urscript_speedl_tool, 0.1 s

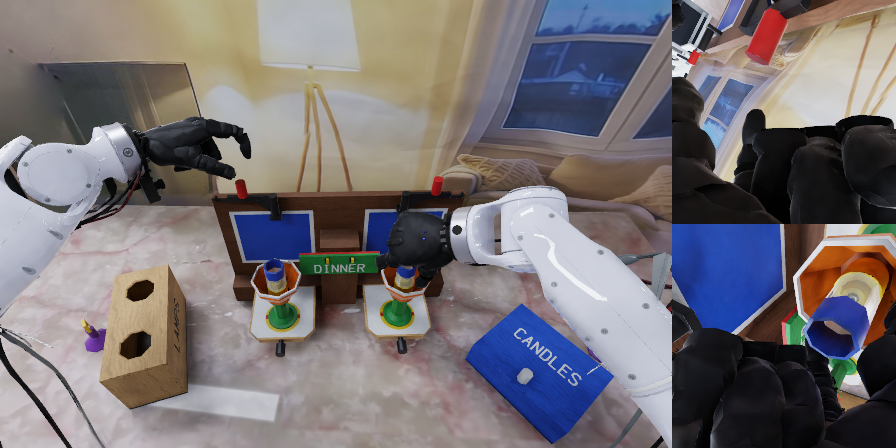R 125 510 410, 0 100 0, 77 1 -64, 48, tips -26 -120 183, -21 -182 187, -18 -134 104, -4 -136 98, 14 -135 95. L -159 346 492, 93 26 -26, 27 0 96, 38, tips 4 128 197, 6 179 186, 1 131 108, 14 131 99, 30 132 94. Camera 723, 0 70 71, 100 0 0

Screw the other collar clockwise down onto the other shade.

speedl(in_tool([0.012, 0.002, 0.001, -0.03, 0.00, -1.16]), a=5) # right
rq_move(122) # right
set_thumb([0.000, 0.000, 0.000]) # right
set_index([0.000, 0.000, 0.000]) # right
set_middle([0.000, 0.000, 0.000]) # right
set_ring([0.000, 0.000, 0.000]) # right
set_little([0.000, 0.000, 0.000]) # right
speedl(in_tool([0.000, 0.000, 0.000, 0.00, 0.00, 0.00]), a=5) # left
rq_move(153) # left
set_thumb([0.000, 0.000, 0.000]) # left
set_index([0.000, 0.000, 0.000]) # left
set_middle([0.000, 0.000, 0.000]) # left
set_ring([0.000, 0.000, 0.000]) # left
set_little([0.000, 0.000, 0.000]) # left
